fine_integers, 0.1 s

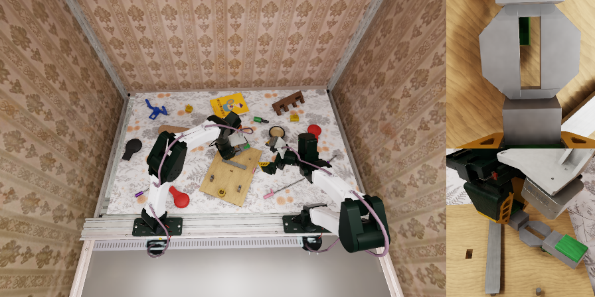R 257 -140 146, 39 83 -39, 91 -42 2, 93. L 312 12 53, 2 -17 -99, -92 -38 4, 24. Camera -169 16 958, 49 2 -87, -1 -100 -3
25722,-13963,14618,-18693,-12069,-12510,9300,31229,1184,5337,25036,-16703,1679,2372

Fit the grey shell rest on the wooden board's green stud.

25728,-13964,14614,-18699,-12067,-12511,9300,31813,582,5243,25088,-16741,2071,0
